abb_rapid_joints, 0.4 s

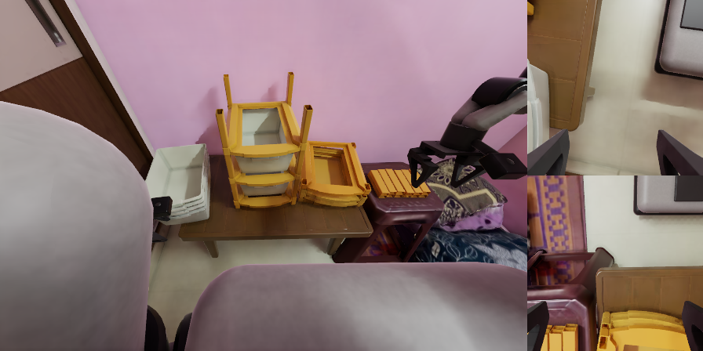R joints -68 74 -64 -85 10 -89 -99, 349 -337 393, -26 1 -97, 0 100 1, 89. L joints -57 99 -87 -110 14 -12 -36, 312 339 254, 18 -40 -90, -98 -17 -12, 56. Torso joints 418. Base. Camera 64 59 721, 69 1 -72, 0 -100 -1
T_ROB_R: MoveAbsJ [-67.8,73.8,-64.4,-85.1,9.6,-89.2,-99.2], vmax, fine, tool0;
T_ROB_R: g_MoveTo 89.3;
T_ROB_L: MoveAbsJ [-57.3,99.2,-86.9,-110.2,14.4,-12.1,-36.4], vmax, fine, tool0;
T_ROB_L: g_MoveTo 56.4;
Set_torso [418.4];
Set_base [0.0,0.0,0.0];

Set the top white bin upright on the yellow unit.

T_ROB_R: g_MoveTo 89.1;
T_ROB_L: g_MoveTo 57.2;
Set_base [17.5,8.8,-0.1];
